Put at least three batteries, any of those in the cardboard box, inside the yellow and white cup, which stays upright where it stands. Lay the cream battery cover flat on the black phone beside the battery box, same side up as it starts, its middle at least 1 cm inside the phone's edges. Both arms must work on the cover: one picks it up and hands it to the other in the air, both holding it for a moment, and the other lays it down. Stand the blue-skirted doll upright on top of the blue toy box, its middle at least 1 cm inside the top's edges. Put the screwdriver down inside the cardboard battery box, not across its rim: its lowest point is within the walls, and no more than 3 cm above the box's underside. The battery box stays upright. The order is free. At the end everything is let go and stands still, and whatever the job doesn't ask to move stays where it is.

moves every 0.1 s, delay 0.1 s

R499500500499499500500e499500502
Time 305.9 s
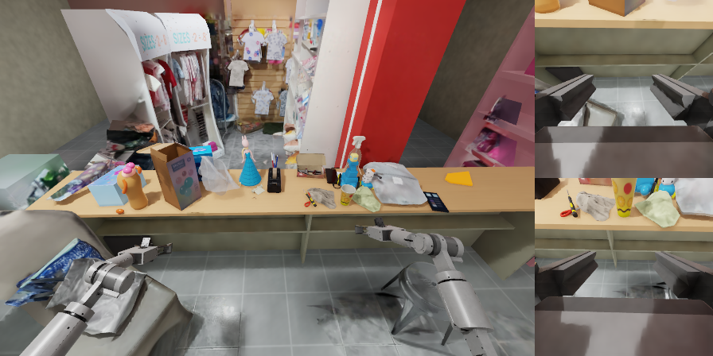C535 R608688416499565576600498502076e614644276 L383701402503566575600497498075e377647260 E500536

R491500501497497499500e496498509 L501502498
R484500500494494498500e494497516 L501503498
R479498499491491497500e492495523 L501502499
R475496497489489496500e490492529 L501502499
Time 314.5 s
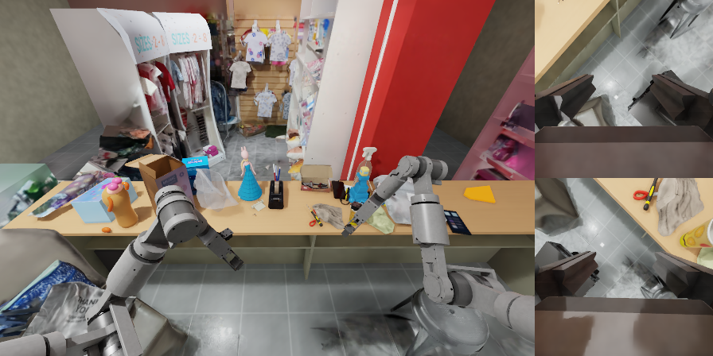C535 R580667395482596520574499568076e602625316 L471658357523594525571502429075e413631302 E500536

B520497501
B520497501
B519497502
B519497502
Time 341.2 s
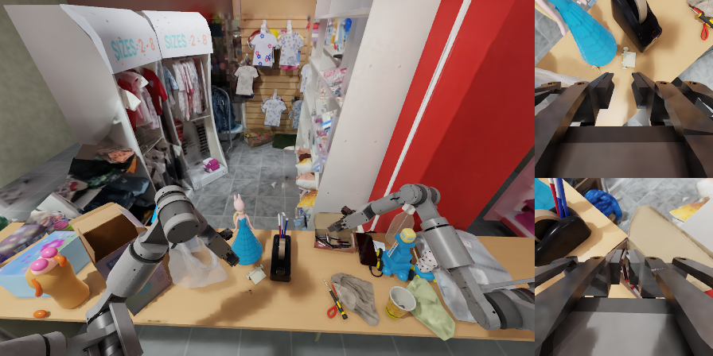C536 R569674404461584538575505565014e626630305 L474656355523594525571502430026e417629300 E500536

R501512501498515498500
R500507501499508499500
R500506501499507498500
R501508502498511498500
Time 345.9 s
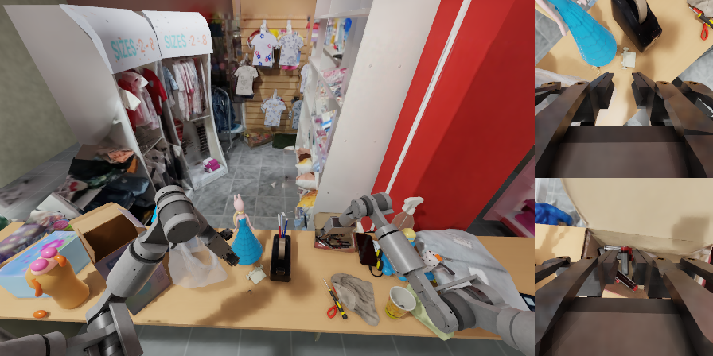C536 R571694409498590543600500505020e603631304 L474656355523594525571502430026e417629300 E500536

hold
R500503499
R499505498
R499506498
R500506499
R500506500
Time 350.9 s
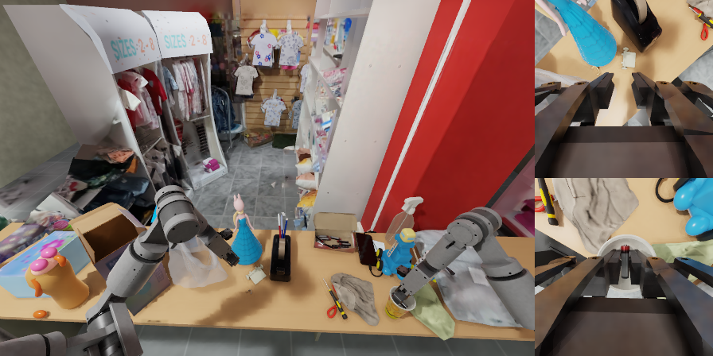C536 R609684336496600507586500550012e653632280 L474656355523594525571502430026e417629300 E500536

R500511500
R500508500
R500504500500500500507
R500501499500500500507
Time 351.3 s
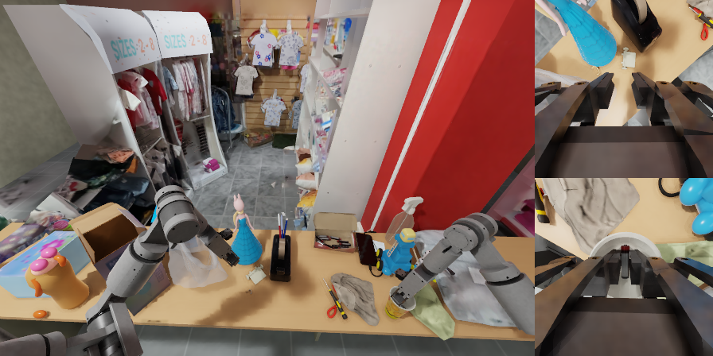C536 R610688336496600506586500550012e653632277 L474656355523594525571502430026e417629300 E500536

R500500500500500500505
hold
hold
hold
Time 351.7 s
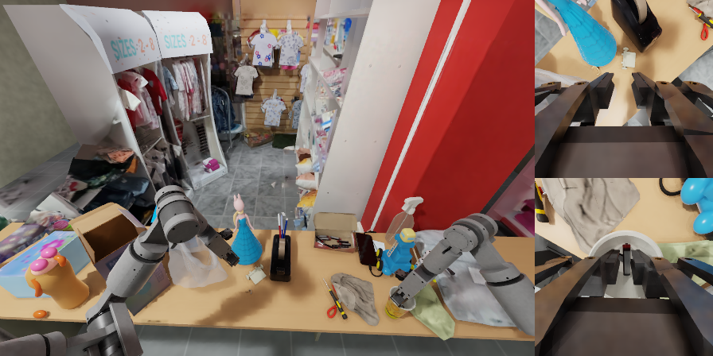C536 R610688336496600506586500550016e653632278 L474656355523594525571502430026e417629300 E500536

R500481500
R500462500
R500456500
R500456500
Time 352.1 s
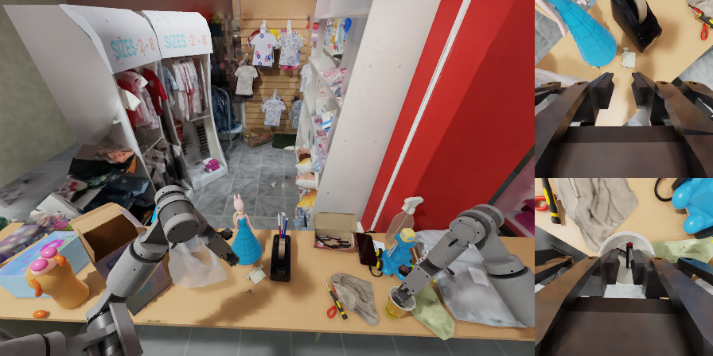C536 R610678336497600506587500550016e653631282 L474656355523594525571502430026e417629300 E500536

R500475501
R500494502
hold
hold
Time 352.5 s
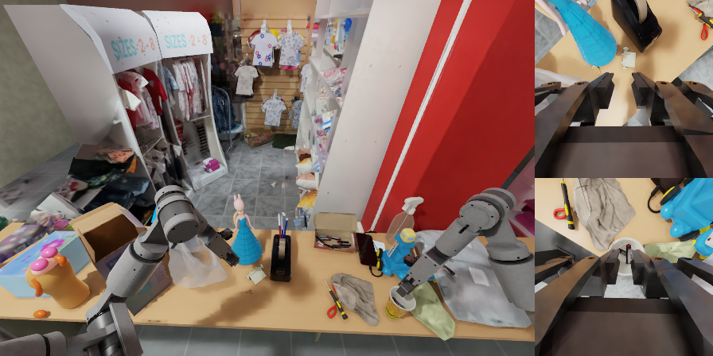C536 R609669336496600507586500550016e651629289 L474656355523594525571502430026e417629300 E500536

hold
R498500504e498500501
R490502517502502503500e492502505
R480504533503505506500e485503509
R473506547503506508500e478503515
R468508559504506509500e472503519
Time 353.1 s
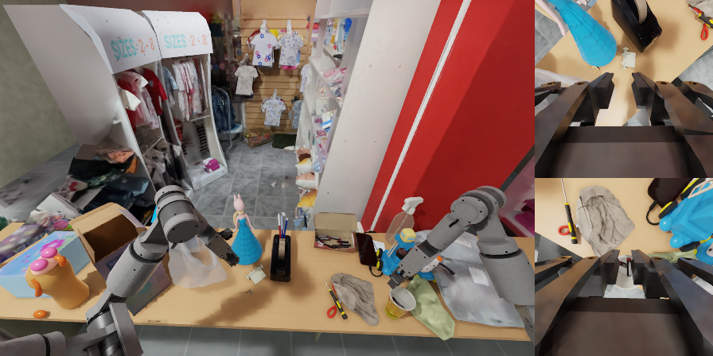C536 R604671346491599509589504546016e647630292 L474656355523594525571502430026e417629300 E500536

R465510565505507509500e468502520
R463513567505507509500e465500522
R461514567505506508500e462498523
R463516562504505506500e461495523
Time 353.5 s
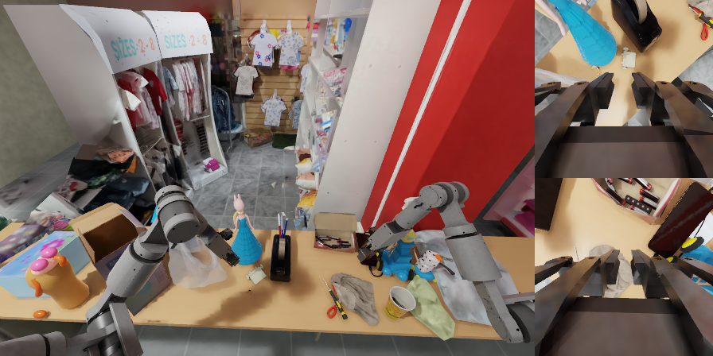C536 R589676374480596517592513538016e633630301 L474656355523594525571502430026e417629300 E500536

R462516556504503504500e461493522
R464516548504502503500e465492519
R468516538503501502500e468491516
R472513529e473492513
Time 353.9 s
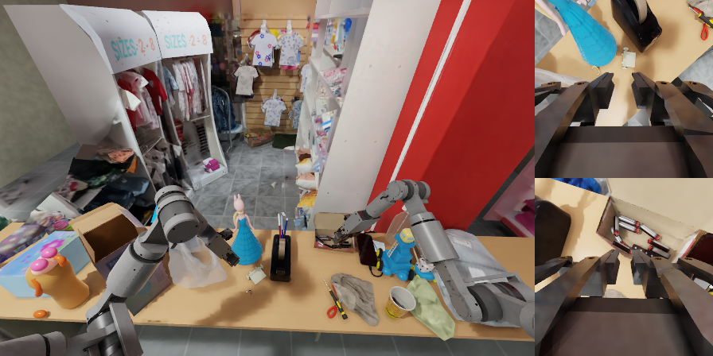C536 R574684396475594523592516535016e618628309 L474656355523594525571502430026e417629300 E500536

R478510520501500500500e480493511
R487505511e489496505
R495502504e496499501
hold
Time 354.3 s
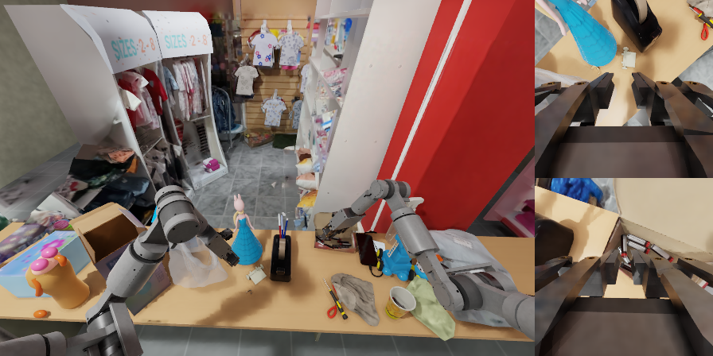C536 R566687403475594525592516535016e610625313 L474656355523594525571502430026e417629300 E500536

hold
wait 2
R500502501500501501500
R499504501500502502500
R499505501500502503500
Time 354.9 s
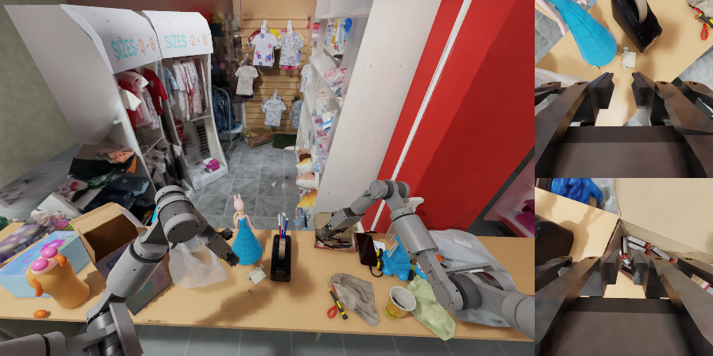C536 R566687404474593525593516534016e610625313 L474656355523594525571502430026e417629300 E500536

R499505501500502503500
R500505501500503502500
R499503501500502502500
R499502500
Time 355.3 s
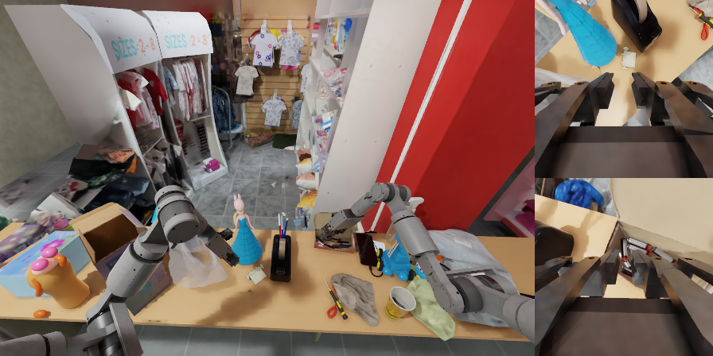C536 R565689405472592526593520531016e610626312 L474656355523594525571502430026e417629300 E500536

R500503500499501502500
R500503501499502502500
R499503501500502502500
R499503501500502502500
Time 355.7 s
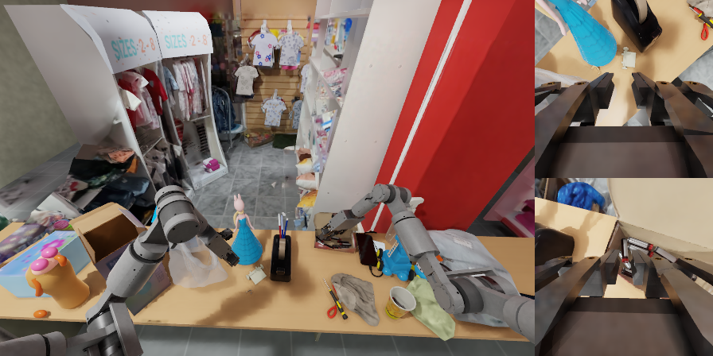C536 R565690405470592526593522530016e610626311 L474656355523594525571502430026e417629300 E500536

R499504500
R499503501500502502500
R499503501500502502500
R500504500499502502500
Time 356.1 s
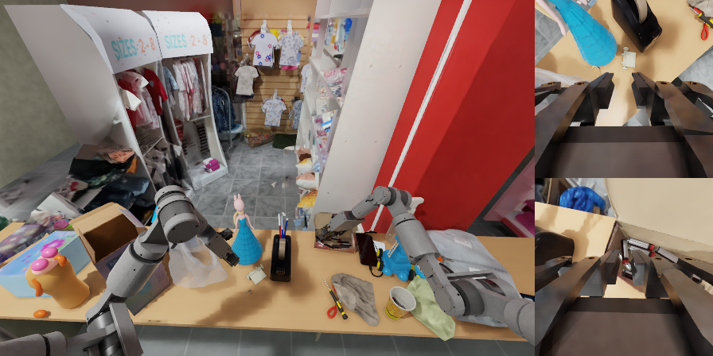C536 R565692406468591527593525527016e610627311 L474656355523594525571502430026e417629300 E500536

R500503500
hold
hold
hold
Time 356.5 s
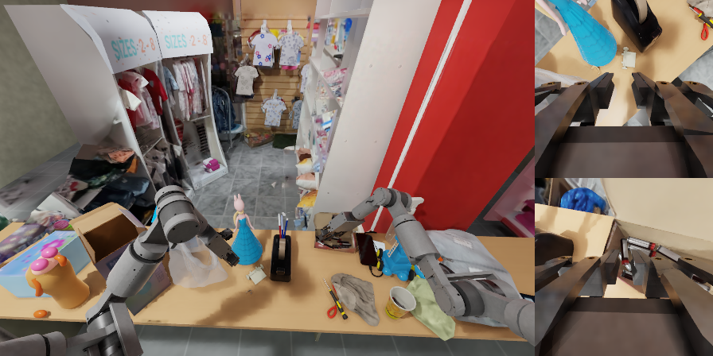C536 R564693406467591527593526526016e610627310 L474656355523594525571502430026e417629300 E500536

hold
R499501501500501500506
R499502502500501500506
R499503501
R500503501
R500503501
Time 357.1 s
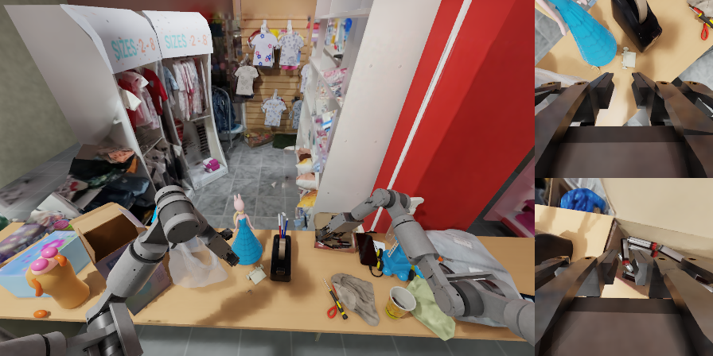C536 R564694406467590527593527525021e610627310 L474656355523594525571502430026e417629300 E500536

R499503501
R499503501
R500502501
R500502501
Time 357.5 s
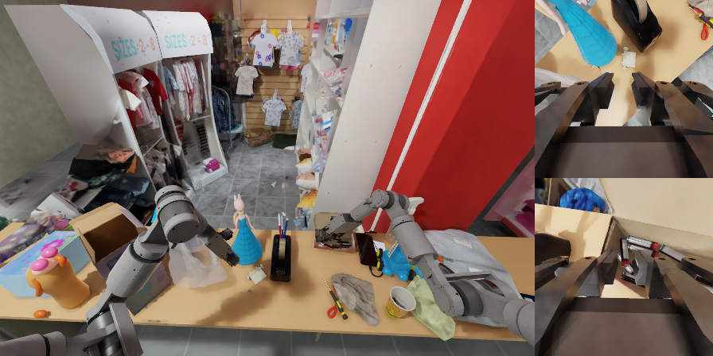C536 R564695406467591527593527524021e610627310 L474656355523594525571502430026e417629300 E500536

R499503501
R499503501
hold
hold
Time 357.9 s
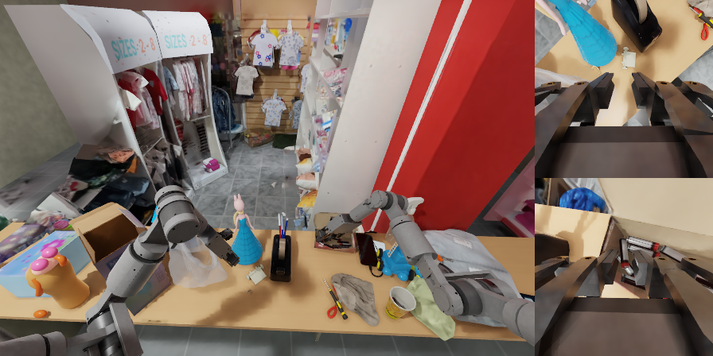C536 R563696407467591527593527524021e609627311 L474656355523594525571502430026e417629300 E500536

hold
hold
R500500500500500501487
R500500500500500501487
R501500500500500500492
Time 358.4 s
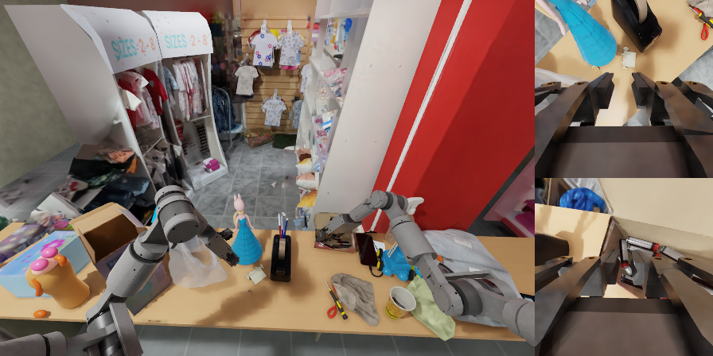C536 R563696407467590527593527525014e609627311 L474656355523594525571502430026e417629300 E500536

hold
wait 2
R501494500500500500505
R501488500
R500473500
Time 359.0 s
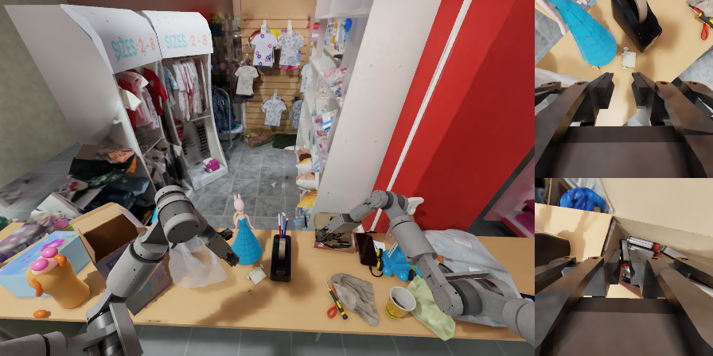C536 R563695406466590526593527525012e609627311 L474656355523594525571502430026e417629300 E500536

R500460500
R501454500
R501452500
R501471501
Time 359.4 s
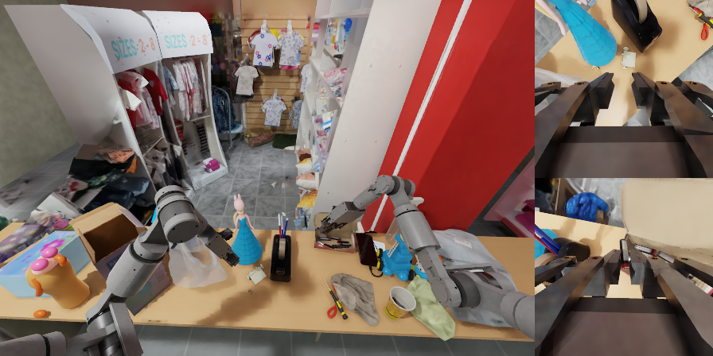C536 R563678406466590526593527525012e609624314 L474656355523594525571502430026e417629300 E500536

R501494501
hold
hold
hold
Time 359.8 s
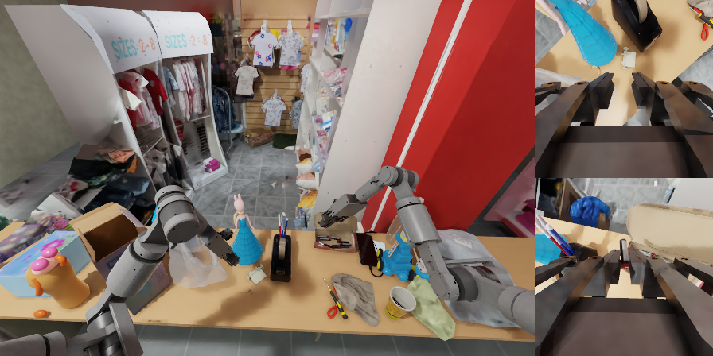C536 R562673407466590527593528525012e610622316 L474656355523594525571502430026e417629300 E500536

hold
R503498497e504501499
R512493491e513503497
R524487481499500499500e526504494
R532484468498498497500e537505491
R538484455498495495500e546505487
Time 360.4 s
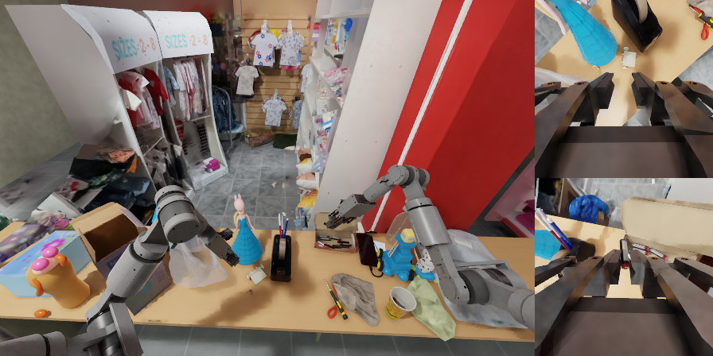C536 R569669401467591526593527525012e617624314 L474656355523594525571502430026e417629300 E500536

R542488439497493492500e553503483
R543493427495492490500e554500481
R546498418493490487500e553496480
R550501412491488485500e552493479
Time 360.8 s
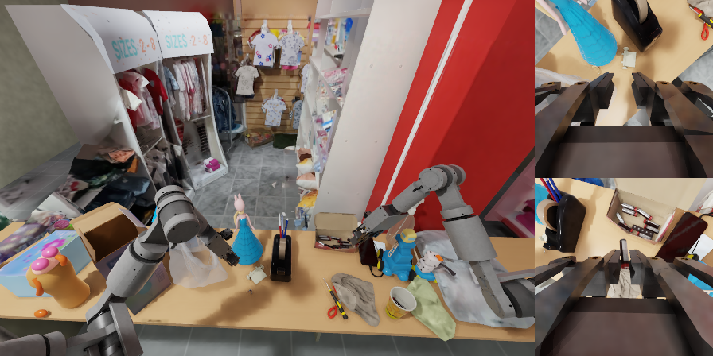C536 R587664374476596517593517534012e638624308 L474656355523594525571502430026e417629300 E500536

R550503415491488485500e547491480
R546503425492489486500e538490482
R538502442493492488500e528491487
R524501465496495492500e516494493
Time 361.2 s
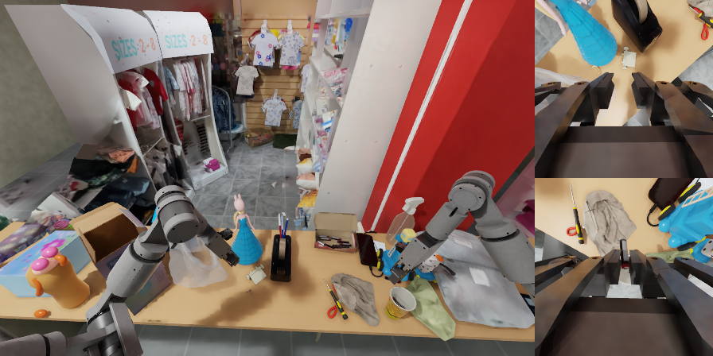C536 R606665341495600503588503547012e656621300 L474656355523594525571502430026e417629300 E500536

R509500489499498497500e506498497
R502500498
hold
hold
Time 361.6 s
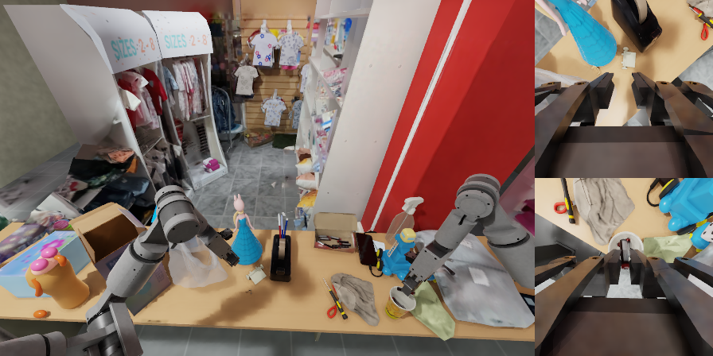C536 R610665335500600501587499550012e660620299 L474656355523594525571502430026e417629300 E500536

hold
R500506500
R500512500
R500514499
R501514499
R501514499
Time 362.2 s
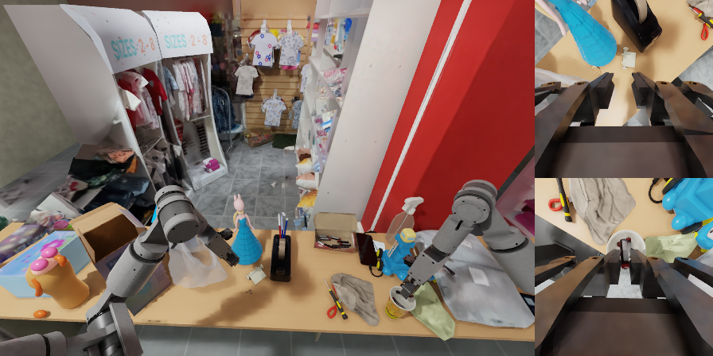C536 R611669334500600501587500550012e661621296 L474656355523594525571502430026e417629300 E500536

R500514499
R500514500
R500511500
R500511499
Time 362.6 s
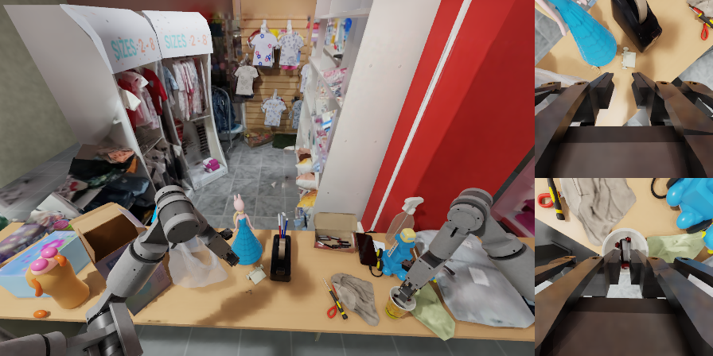C536 R611675334500600501587499550012e662622293 L474656355523594525571502430026e417629300 E500536

R500513500
R500511500
R500505499499500500514
R500501499500500501507
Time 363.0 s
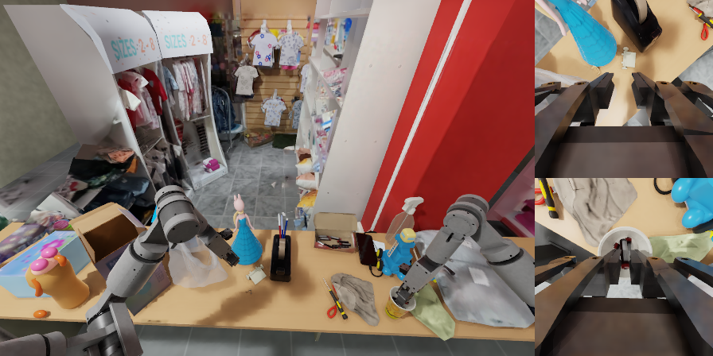C536 R611679334500600500587499550013e662622290 L474656355523594525571502430026e417629300 E500536

hold
hold
hold
hold
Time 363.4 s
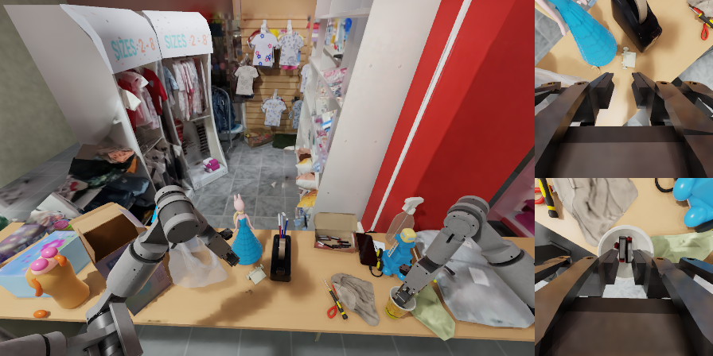C536 R611680334500600500587500550019e662622290 L474656355523594525571502430026e417629300 E500536

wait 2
R500476500
R500452501
R500445502
R500446501
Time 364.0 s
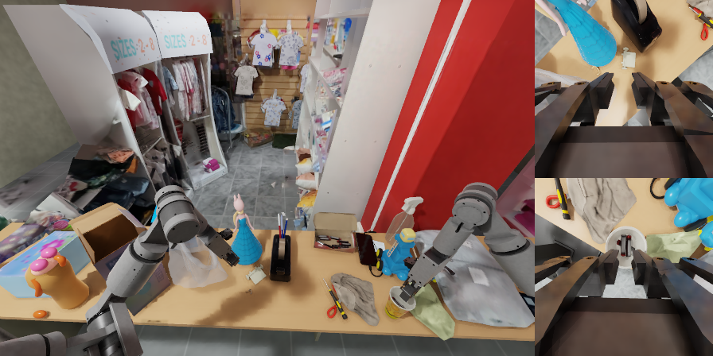C536 R611667334500600500587500550019e661620296 L474656355523594525571502430026e416629300 E500536

R500469501e499484524
R499491501e505490510
hold
hold
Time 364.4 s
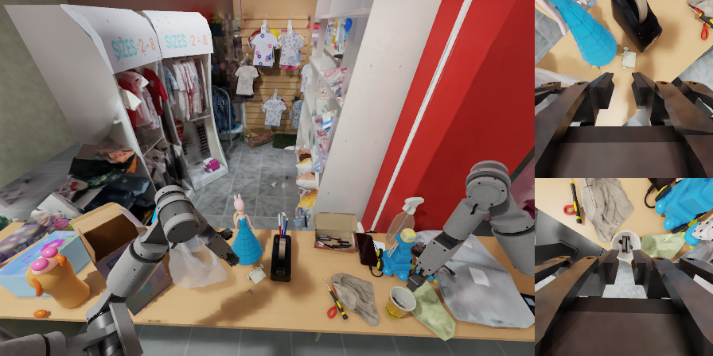C536 R611656334500600500587500550019e660616304 L474656355523594525571502430026e417629300 E500536

hold
R496503502e498500502
R486511506501502500500e494502504
R472519510503503500500e490504505
R459527512505504501500e487505507
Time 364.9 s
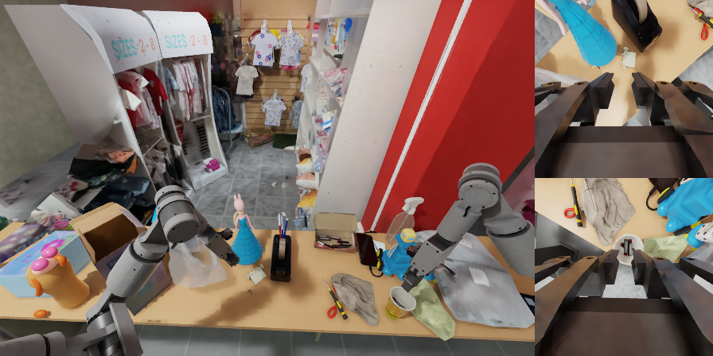C536 R607660335500600501588499548019e659616305 L474656355523594525571502430026e417629300 E500536

R451533512507504502500e485506508
R447537509508504502500e483506508
R445536507508503503500e482505510
R447535503507501504500e483503510
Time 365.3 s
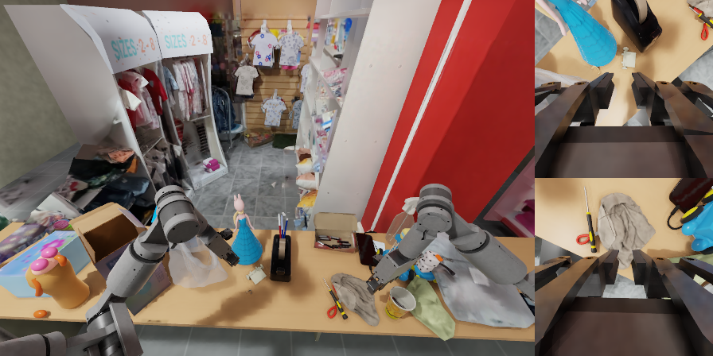C536 R586674340497599512591498541019e652618309 L474656355523594525571502430026e417629300 E500536

R451532499507501504500e485502510
R460528496506500504500e487501508
R470520496504499503500e490501506
R482512497502499502500e493500504
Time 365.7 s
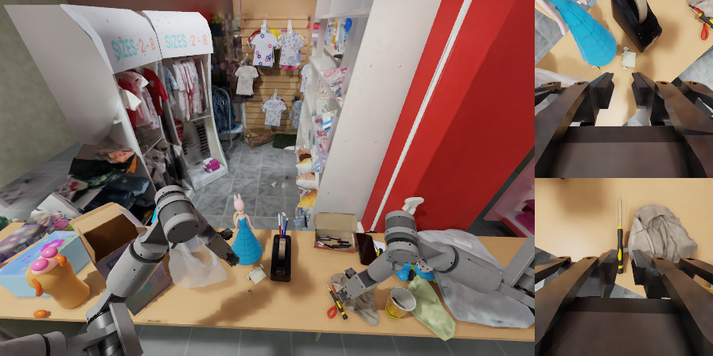C536 R567687339491597521592500540019e646619312 L474656355523594525571502430026e417629300 E500536

R493504499e498500501
hold
hold
hold
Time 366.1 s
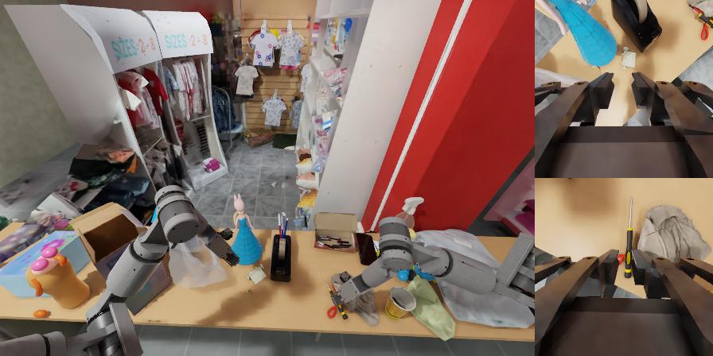C536 R563689338490597522591501541019e645620313 L474656355523594525571502430026e417629300 E500536

hold
R500503503500501500509
R500506506500501500509
R500507506500500500507
R500507506
R500507506
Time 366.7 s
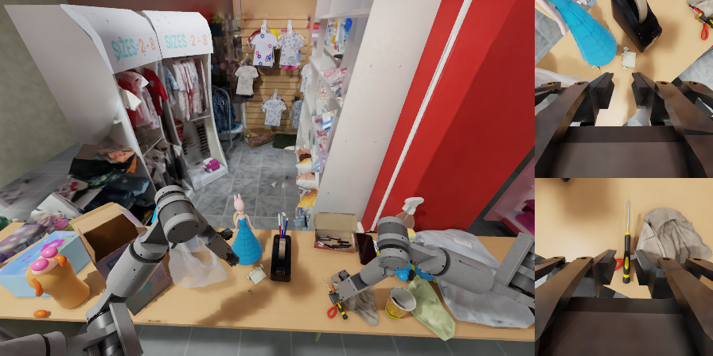C536 R563691341490597523592501540026e645620313 L474656355523594525571502430026e417629300 E500536

R500507506500501500500
R500508505
R499508504
R499508502
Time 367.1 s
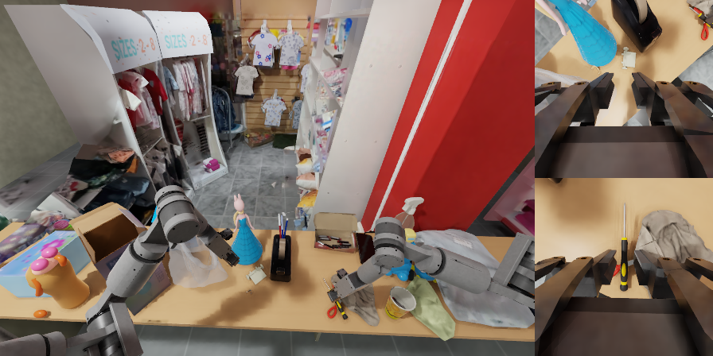C536 R563694344490597523592500539026e645620313 L474656355523594525571502430026e417629300 E500536

R499508501
R499507501
R499507502
R500505501500500500475
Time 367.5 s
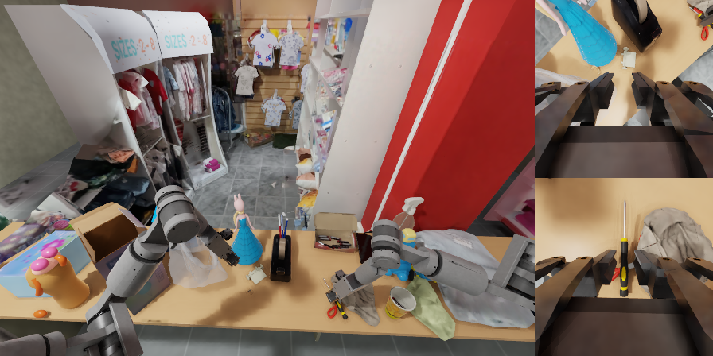C536 R563697345490597523592500539026e645621312 L474656355523594525571502430026e417629300 E500536

R500502499500500500475
R500499499500500500485
R501499499500500500489
R500500499500500500490
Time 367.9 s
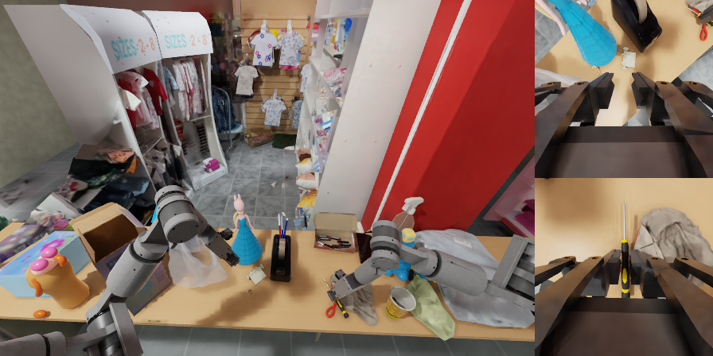C536 R563697346490597524592500539012e645621312 L474656355523594525571502430026e417629300 E500536

R500500499500500500490
R500494499
R500487499
R500475500
